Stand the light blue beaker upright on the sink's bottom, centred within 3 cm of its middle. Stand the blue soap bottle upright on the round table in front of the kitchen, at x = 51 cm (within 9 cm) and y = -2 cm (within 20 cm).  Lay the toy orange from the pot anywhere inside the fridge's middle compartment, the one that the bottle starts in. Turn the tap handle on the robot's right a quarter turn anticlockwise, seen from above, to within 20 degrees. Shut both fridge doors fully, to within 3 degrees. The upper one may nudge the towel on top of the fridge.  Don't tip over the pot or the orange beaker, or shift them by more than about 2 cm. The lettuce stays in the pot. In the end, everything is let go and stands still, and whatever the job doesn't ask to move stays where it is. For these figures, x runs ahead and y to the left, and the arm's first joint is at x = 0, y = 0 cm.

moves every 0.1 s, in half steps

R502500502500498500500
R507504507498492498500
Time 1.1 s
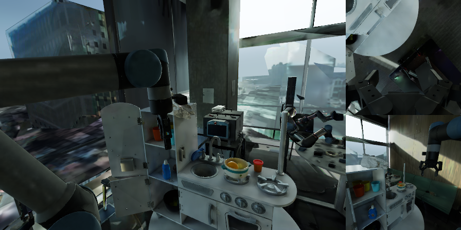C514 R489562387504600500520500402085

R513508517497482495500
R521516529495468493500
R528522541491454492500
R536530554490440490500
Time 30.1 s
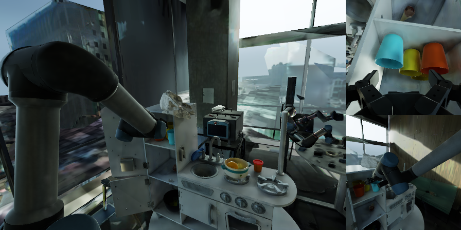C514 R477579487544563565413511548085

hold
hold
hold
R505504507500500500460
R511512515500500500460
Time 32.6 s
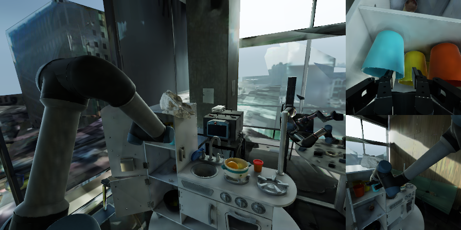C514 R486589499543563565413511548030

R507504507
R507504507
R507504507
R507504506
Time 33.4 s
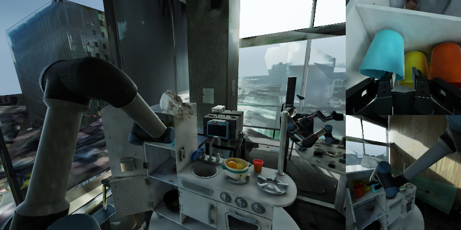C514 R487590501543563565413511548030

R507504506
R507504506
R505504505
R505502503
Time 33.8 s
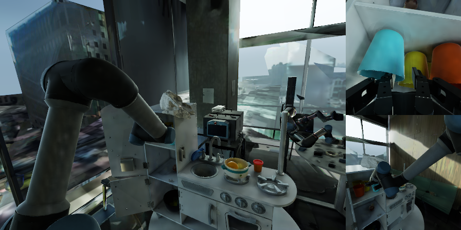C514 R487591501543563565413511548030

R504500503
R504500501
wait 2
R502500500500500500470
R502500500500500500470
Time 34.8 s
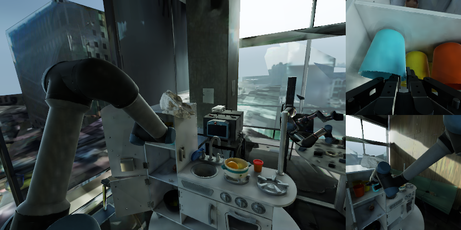C514 R488591501543563565413511548009

R500500500500500500491
R500500500500500500491
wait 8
R488494489
R458480457
R414462409
R367448350
R332442294
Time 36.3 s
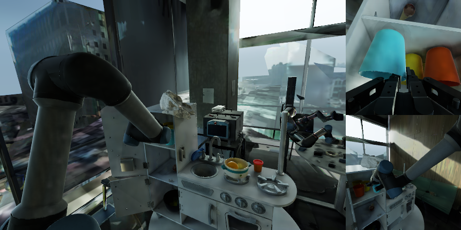C514 R479588493543563564413511548009

R359454322
R351462292
R355478272
R387486316
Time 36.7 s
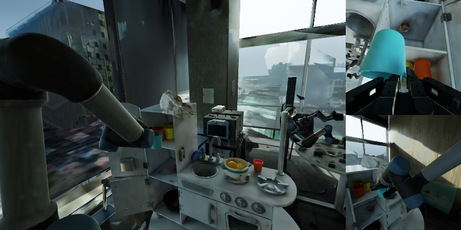C514 R461583468543563564413511548009

R391498304
R407506318
R423510346
R447510387
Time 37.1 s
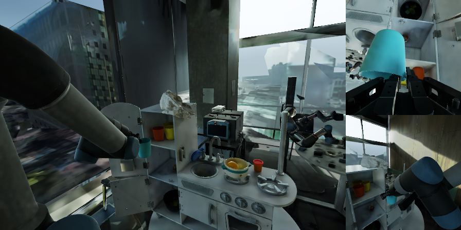C514 R450583447543563565413511548009

R467508430
R481506461
R490502480
R494502489
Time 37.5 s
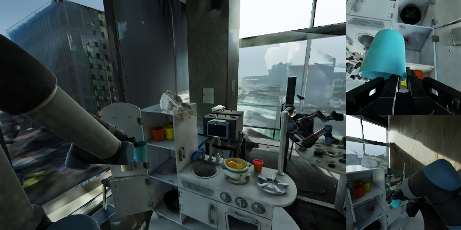C514 R447583441543563565413511548009

R495500493
R497500495
hold
hold
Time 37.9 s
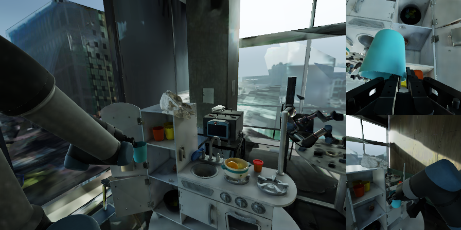C514 R447583440543563565413511548009

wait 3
R508506510
R532520533496496501491
R572544568493490503491
R622570602489484504491
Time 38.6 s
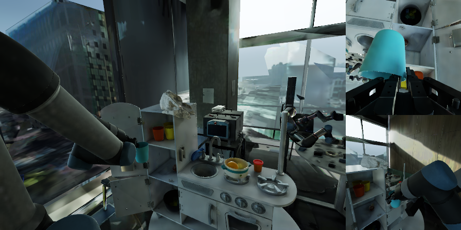C514 R450586443542564564412511546009

R678598626489478504491
R656582603491482502491
R695602603495480503491
R731618588500476502491
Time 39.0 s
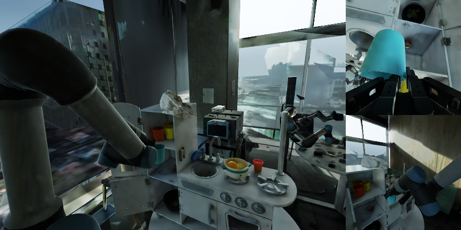C514 R469597457536567565408512538009

R693596566502482502491
R725612550504478501491
R737618528509478498491
R691594514507484497491
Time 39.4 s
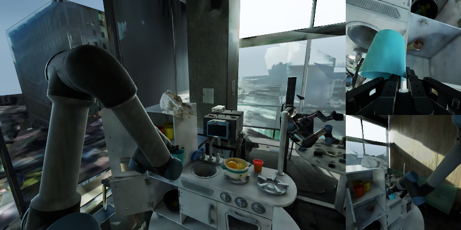C514 R495610464529567568405510530009

R695598497509484496491
R675590485511486496491
R645574481509488496491
R604554482507492497491
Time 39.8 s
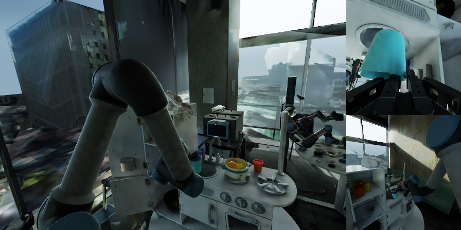C514 R515621463526564572404511525009

R566532487505496497491
R536518493
R519508496
R511504498
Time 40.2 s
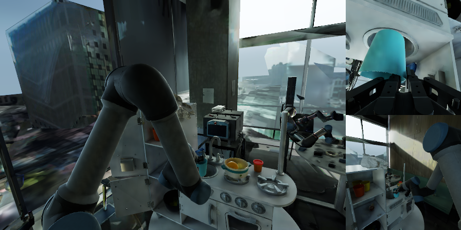C514 R521623462525563573403511524009

R508502500
R506502501
hold
hold
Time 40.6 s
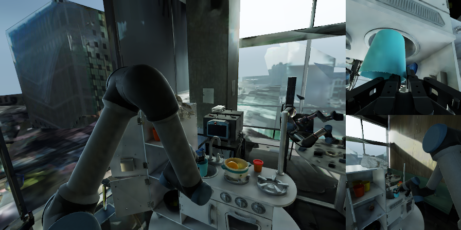C514 R522624462525563574404511524009

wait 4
R502500511
R508500522
R512500533
R514500540
